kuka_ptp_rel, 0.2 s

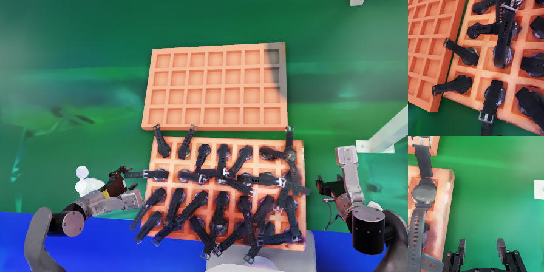R joints -28 15 -7 -134 32 67 -26, 320 -197 60, 57 6 -82, 11 -99 0, 46. L joints 56 46 -40 -118 11 -1 -48, 299 400 97, 57 -25 -78, -82 -26 -52, 46. Camera 151 10 940, 32 18 -93, 6 -98 -17

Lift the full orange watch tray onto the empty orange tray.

R: PTP_REL {A1 -1.14, A2 -0.89, A3 -0.35, A4 -0.53, A5 -0.27, A6 0.60, A7 -0.97}
R: GRIP(44.5)
L: PTP_REL {A1 3.22, A2 -1.66, A3 -1.02, A4 -0.51, A5 3.26, A6 -4.14, A7 1.03}
L: GRIP(45.3)
